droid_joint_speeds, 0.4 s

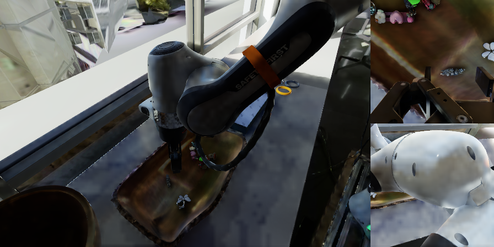R joints 29 17 4 -117 -2 136 -17, 501 330 92, 1 3 -100, -78 63 1, 63. Camera 203 568 574, 54 -53 -66, -72 -69 -4

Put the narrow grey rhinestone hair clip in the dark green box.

[0.02, 0.05, 0.03, 0.04, -0.02, 0.01, -0.08, 0.29]
